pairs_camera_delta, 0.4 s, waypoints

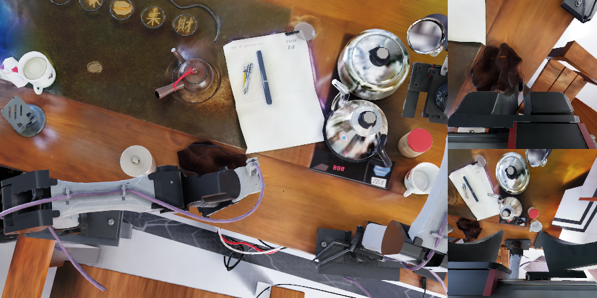R 397 -82 1072, 5 -28 96, 99 13 -1, 87. L -3 115 1248, 53 9 84, 31 91 -29, 9. Camera 1354, 0 -18 -98

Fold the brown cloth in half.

R: position x=+0 y=+0 z=+0 | L: position x=+1 y=-1 z=-1 rotation rx=+0.1 ry=+0.2 rz=-0.1 grip=-9
